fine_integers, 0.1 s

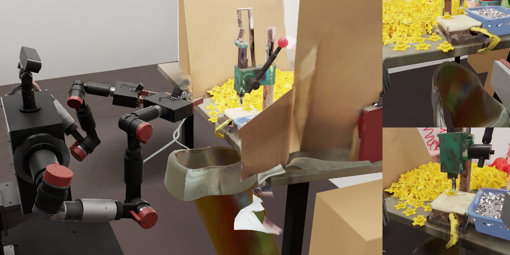R 564 -117 182, 90 43 -3, 43 -90 0, 70. L 516 126 92, 92 -33 -20, -33 -94 0, 70. Base. Camera -71 -1650 876, 34 83 -44, 92 -38 0
56378,-11679,18215,-20131,-4505,-19463,7000,51632,12603,9191,22420,-3792,18383,7000,0,0,0

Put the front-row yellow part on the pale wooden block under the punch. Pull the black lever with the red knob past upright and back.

56391,-11676,18231,-20132,-4504,-19464,7000,51637,12604,9181,22427,-3782,18379,7000,937,-310,0
